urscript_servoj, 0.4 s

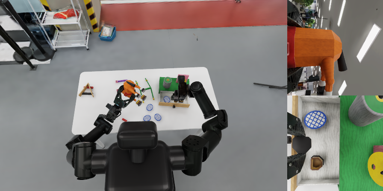R joints -48 -44 41 -74 -121 67 -66, 503 -300 77, 20 -2 -98, -9 -100 0, 35. L joints -21 32 -54 -78 36 -48 -2, 523 50 265, 71 -58 40, -63 -77 0, 72. Camera -96 -15 1280, 47 -2 -88, -3 -100 0
servoj([-0.8428, -0.7652, 0.7195, -1.2922, -2.1035, 1.1614, -1.1598]) # right
rq_move(161) # right
servoj([-0.3697, 0.5636, -0.9498, -1.3697, 0.6216, -0.8393, -0.0348]) # left
rq_move(62) # left

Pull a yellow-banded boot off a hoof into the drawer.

servoj([-0.8411, -0.7356, 0.7415, -1.2402, -2.0020, 1.1600, -1.0715]) # right
rq_move(255) # right
rq_move(172) # left
